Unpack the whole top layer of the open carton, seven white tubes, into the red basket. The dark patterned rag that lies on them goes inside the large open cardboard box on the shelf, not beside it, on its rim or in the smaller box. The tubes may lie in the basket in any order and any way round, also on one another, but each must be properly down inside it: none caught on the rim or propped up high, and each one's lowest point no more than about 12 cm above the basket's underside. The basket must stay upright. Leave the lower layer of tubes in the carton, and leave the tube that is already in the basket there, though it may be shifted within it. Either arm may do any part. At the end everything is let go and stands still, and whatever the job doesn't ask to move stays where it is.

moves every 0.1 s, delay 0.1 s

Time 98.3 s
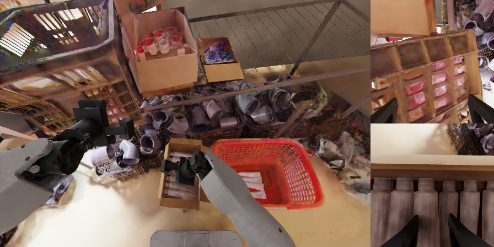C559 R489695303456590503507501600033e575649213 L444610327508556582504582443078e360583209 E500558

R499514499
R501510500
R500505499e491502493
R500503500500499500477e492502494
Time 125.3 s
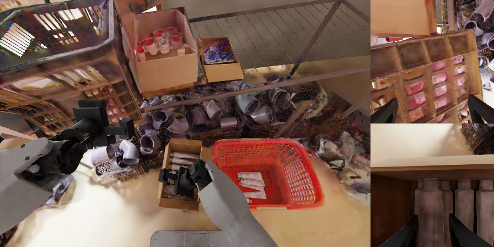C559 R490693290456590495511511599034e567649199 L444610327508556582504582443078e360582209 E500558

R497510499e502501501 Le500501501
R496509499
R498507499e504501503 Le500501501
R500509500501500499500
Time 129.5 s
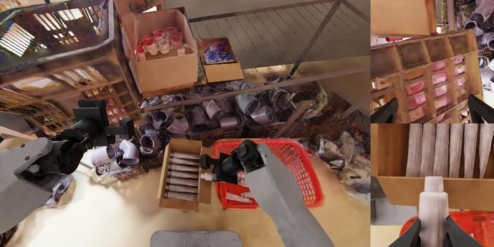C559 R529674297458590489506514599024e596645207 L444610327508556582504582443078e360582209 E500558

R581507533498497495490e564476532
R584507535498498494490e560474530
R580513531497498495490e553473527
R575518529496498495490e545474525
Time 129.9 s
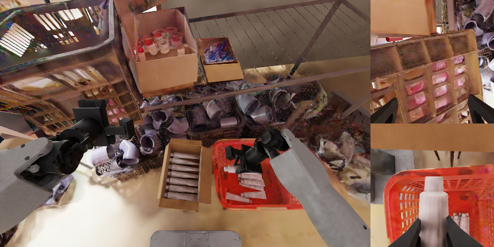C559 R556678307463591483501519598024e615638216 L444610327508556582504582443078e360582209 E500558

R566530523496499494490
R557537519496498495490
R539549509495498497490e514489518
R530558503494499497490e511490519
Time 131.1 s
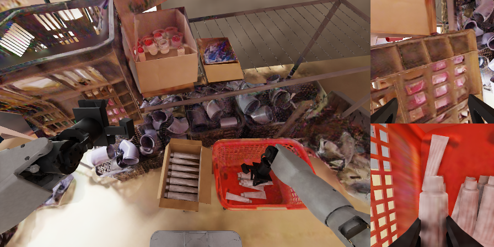C559 R588746306476589461500540592023e610637237 L444610327508556582504582443078e360582209 E500558

R495532501
R493523505
R496525506500500501490
R503524505
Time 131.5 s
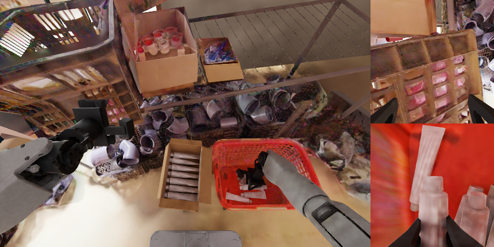C559 R586760304476588458499543590023e597638247 L444610327508556582504582443078e360582209 E500558

R500519506
R496509507501500500514
R493500509501500500511
R496498507501500500508
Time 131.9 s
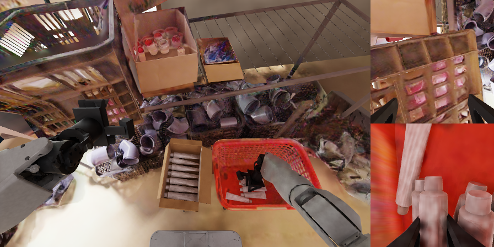C559 R585764306476588458499543590033e589637255 L444610327508556582504582443078e360582209 E500558

R503500502
R504500502
R504500501
R503500502
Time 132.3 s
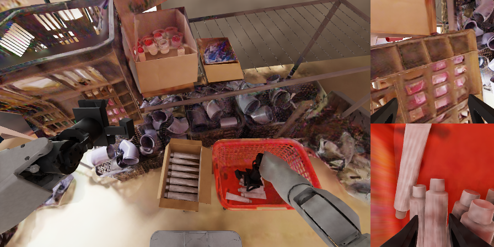C559 R585765305477588458500543590033e589637255 L444610327508556582504582443078e360582209 E500558

R502501501
hold
R499500502
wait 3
R499490500
R499478500
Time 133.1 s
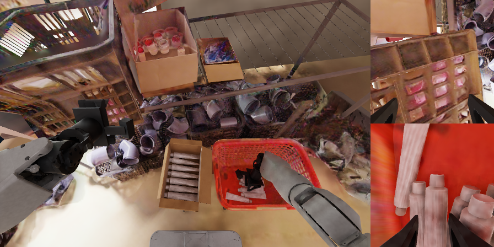C559 R585763307477588458500543590033e592637253 L444610327508556582504582443078e360582209 E500558

R503469501503500501500
R510477494
R511472492502501500500
R506479495
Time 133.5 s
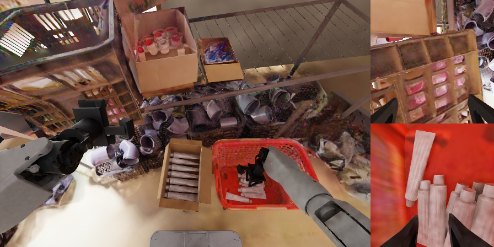C559 R586750308476589461501540592033e604637243 L444610327508556582504582443078e360582209 E500558

R501468500505500502500
R503474500504500501500
R501457502506499503500
R506446501506501501500
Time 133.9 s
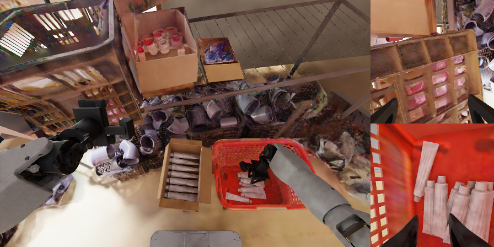C559 R584737311473591468499533594033e615635233 L444610327508556582504582443078e360582209 E500558

R507434502508501502500
R508434504509500502500
R505435503508500502500
R503437502508500502500
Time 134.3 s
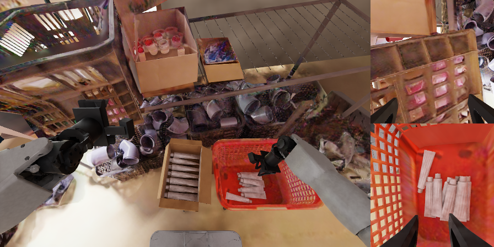C559 R586709314470593480500521598033e629628225 L444610327508556582504582443078e360582209 E500558

R502436503508500502500
R503440503508500502500e532475491
R503445503507500502500e530475494
R506457503506500500500
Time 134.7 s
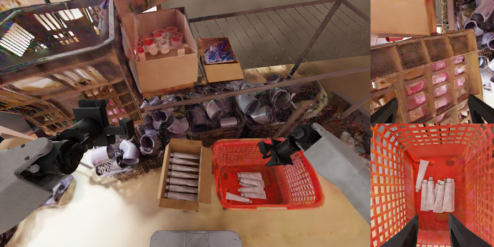C559 R585683317465593491500509600033e639621220 L444610327508556582504582443078e360582209 E500558

R504467502505500500500
R500485498
R499499495
R500503496
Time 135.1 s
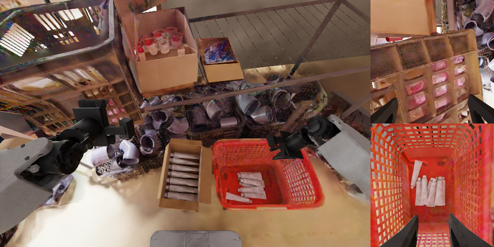C559 R587673318466594496500504600033e644616219 L444610327508556582504582443078e360582209 E500558

R500503498
R500503498
hold
hold
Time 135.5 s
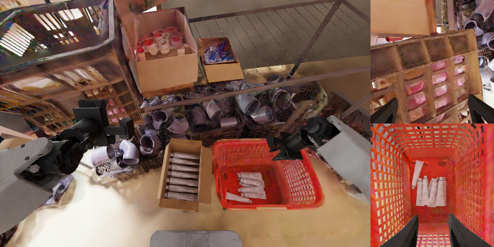C559 R587674318466594496500505600033e644616219 L444610327508556582504582443078e360582209 E500558

hold
hold
hold
hold
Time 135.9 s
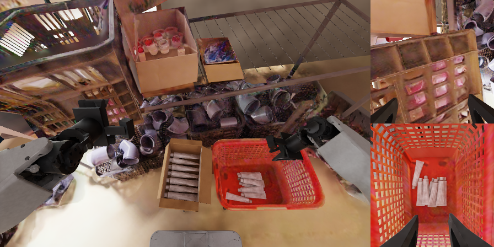C559 R587674318466594496500505600033e644616219 L444610327508556582504582443078e360582209 E500558

hold
hold
hold
hold
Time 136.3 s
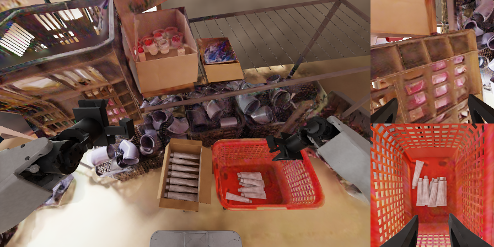C559 R587674318466594496500505600033e644616219 L444610327508556582504582443078e360582209 E500558

hold
hold
hold
hold
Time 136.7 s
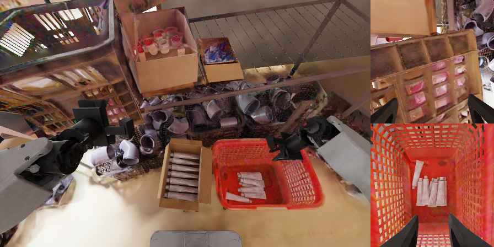C559 R587674318466594496500505600033e644616219 L444610327508556582504582443078e360582209 E500558

done
